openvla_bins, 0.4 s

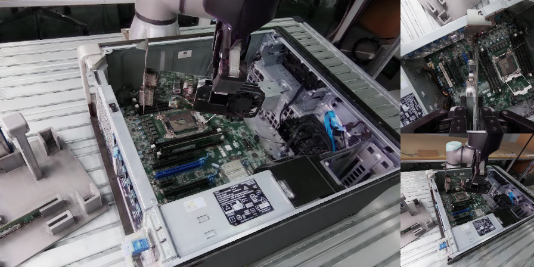R 25 -56 384, -13 61 78, 2 -79 61, 16. Camera 491, 16 -65 -74

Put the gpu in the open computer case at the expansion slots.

117 180 188 132 85 79 1
